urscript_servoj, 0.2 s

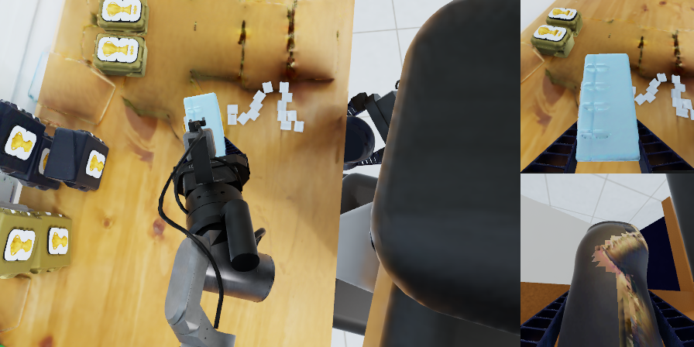R joints 37 -18 0 -73 -119 49 -50, 67 -218 -92, 57 47 -67, -64 76 0, 91. L joints -52 38 -77 -108 19 35 52, 329 -111 88, 34 -71 -62, -91 -42 -1, 57. Camera 197 41 873, 4 -15 -99, -97 -24 0
servoj([0.6435, -0.3084, 0.0085, -1.2689, -2.0825, 0.8497, -0.8729]) # right
rq_move(30) # right
servoj([-0.9156, 0.6545, -1.3507, -1.8779, 0.3250, 0.6031, 0.9093]) # left
rq_move(114) # left

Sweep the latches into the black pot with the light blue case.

rq_move(130) # right
servoj([-0.9115, 0.6450, -1.3326, -1.8603, 0.3437, 0.6092, 0.9183]) # left
rq_move(216) # left
